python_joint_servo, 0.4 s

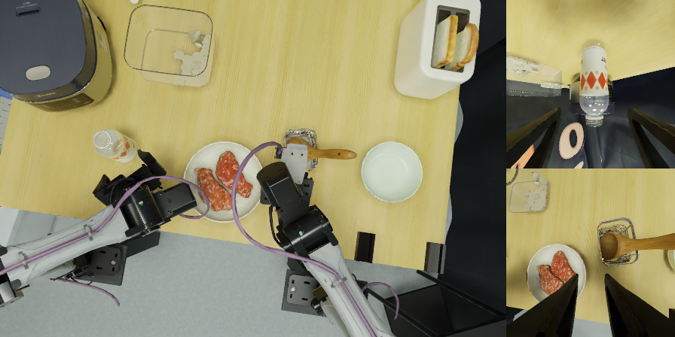R joints 38 74 57 -44 12 32, 271 -149 169, 51 13 -85, 7 -99 -11, 35. L joints -55 90 65 -77 -49 74, 234 198 169, 55 54 -64, -70 71 0, 89. Camera 186 -96 1052, 10 1 -100, 15 -99 0
right.servo_j([0.660, 1.292, 1.001, -0.768, 0.208, 0.564])
right.gripper.move(0.035)
left.servo_j([-0.965, 1.567, 1.127, -1.342, -0.861, 1.291])
left.gripper.move(0.089)

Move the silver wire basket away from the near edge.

right.servo_j([0.626, 1.333, 0.944, -0.669, 0.239, 0.429])
right.gripper.move(0.036)
left.servo_j([-0.968, 1.556, 1.116, -1.349, -0.883, 1.280])
left.gripper.move(0.090)
